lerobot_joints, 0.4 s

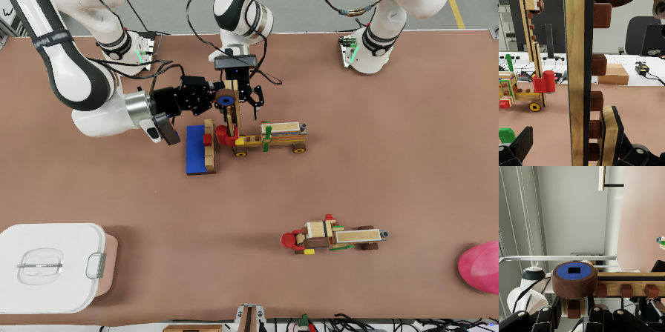R joints 3 9 21 -125 93 98 -45, 410 -58 377, -28 96 -1, 2 0 -100, 31. L joints -61 26 -12 -113 93 109 -136, 418 -14 229, 95 6 -31, 6 -100 0, 90. Camera 830 28 933, -35 -2 -94, 0 100 -2
{"right_j1.pos": 2.5, "right_j2.pos": 9.4, "right_j3.pos": 21.3, "right_j4.pos": -125.0, "right_j5.pos": 93.1, "right_j6.pos": 97.8, "right_j7.pos": -45.5, "right_grip.pos": 35, "left_j1.pos": -60.9, "left_j2.pos": 25.9, "left_j3.pos": -12.1, "left_j4.pos": -113.5, "left_j5.pos": 92.6, "left_j6.pos": 108.7, "left_j7.pos": -136.1, "left_grip.pos": 100}

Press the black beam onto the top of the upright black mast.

{"right_j1.pos": 2.5, "right_j2.pos": 9.7, "right_j3.pos": 21.1, "right_j4.pos": -124.9, "right_j5.pos": 93.2, "right_j6.pos": 97.1, "right_j7.pos": -45.8, "right_grip.pos": 0, "left_j1.pos": -60.9, "left_j2.pos": 25.9, "left_j3.pos": -12.1, "left_j4.pos": -113.5, "left_j5.pos": 92.6, "left_j6.pos": 108.7, "left_j7.pos": -136.0, "left_grip.pos": 100}
